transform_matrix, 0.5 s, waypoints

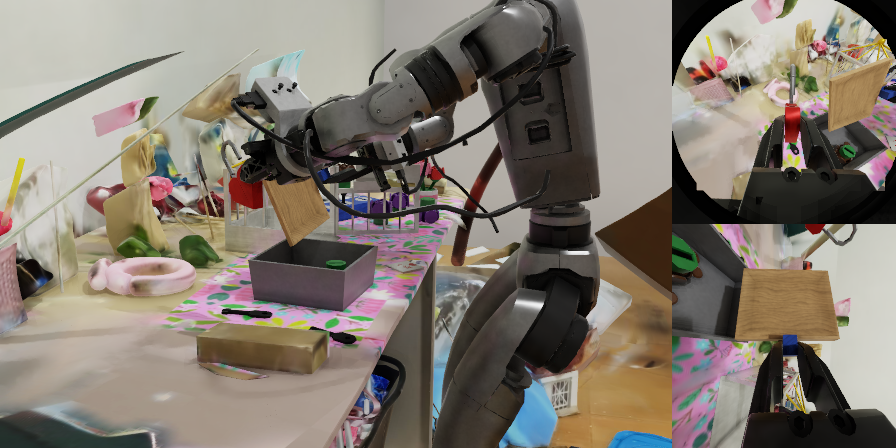R 256 113 151, 79 50 -35, 37 8 93, 14. L 284 314 186, 77 -49 -42, -54 -84 0, 16. Camera -66 1226 368, 26 -94 -24, -96 -26 0
right matrix: -0.494 0.365 0.789 0.256 0.860 0.075 0.504 0.113 0.125 0.928 -0.352 0.151; gripper: 0.014
left matrix: 0.356 -0.536 0.765 0.284 -0.229 -0.844 -0.485 0.314 0.906 -0.002 -0.423 0.186; gripper: 0.016

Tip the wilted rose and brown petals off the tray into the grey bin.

right matrix: -0.035 0.704 0.709 0.258 0.872 -0.325 0.366 0.093 0.489 0.631 -0.603 0.152; gripper: 0.000
left matrix: 0.356 -0.536 0.765 0.284 -0.228 -0.844 -0.485 0.314 0.906 -0.001 -0.423 0.186; gripper: 0.000
